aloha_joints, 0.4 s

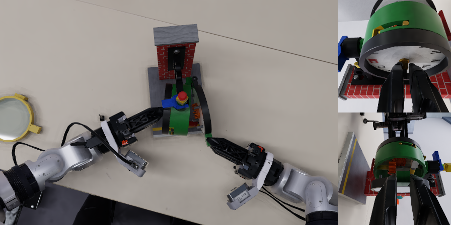R joints -29 -52 30 22 -73 -59 -49, 255 -90 96, 29 96 2, -2 -2 100, 14. L joints -28 50 -52 -5 52 -5 23, 295 14 98, 60 -80 3, 8 2 -100, 8. Camera 142 -30 848, 20 4 -98, 18 -98 0
[-0.484, 0.869, -0.904, -0.092, 0.910, -0.082, 0.407, 0.09, -0.504, -0.912, 0.524, 0.388, -1.277, -1.037, -0.850, 0.17]

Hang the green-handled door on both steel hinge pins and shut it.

[-0.484, 0.870, -0.904, -0.092, 0.910, -0.082, 0.407, 0.00, -0.330, -0.897, 0.447, 0.170, -1.118, -0.873, -0.613, 0.00]
